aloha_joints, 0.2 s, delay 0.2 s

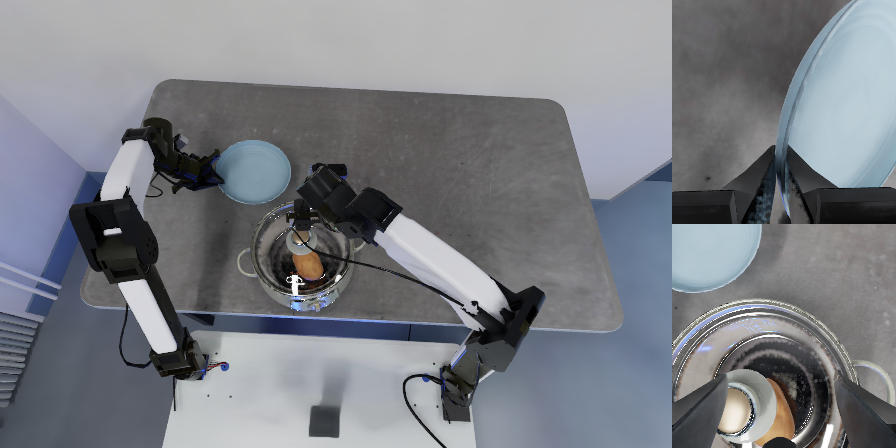R joints 54 100 103 -61 14 40, 296 17 245, 46 25 -85, 19 -97 -17, 63. L joints 12 120 100 -61 33 -13, 444 298 101, 20 -50 -84, 32 -78 54, 5. Camera -30 -11 902, 42 0 -91, 4 -100 2
[0.205, 2.090, 1.744, -1.056, 0.571, -0.223, 0.06, 0.942, 1.737, 1.792, -1.072, 0.242, 0.700, 0.72]

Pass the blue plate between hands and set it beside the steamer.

[0.332, 2.029, 1.635, -1.108, 0.584, -0.062, 0.00, 1.134, 1.713, 1.748, -1.109, 0.428, 0.755, 0.81]
